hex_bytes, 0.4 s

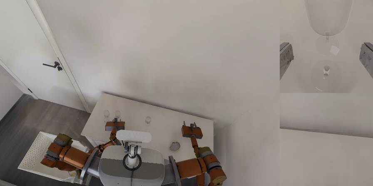R 479 1287 545, 9 37 93, 99 3 -11, 84. L -174 1301 570, -1 65 76, 100 0 1, 55. Camera 1416, 2 83 56, 100 -3 0

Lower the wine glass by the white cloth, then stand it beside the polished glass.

80080080080080080000088B8587057F98007FC698
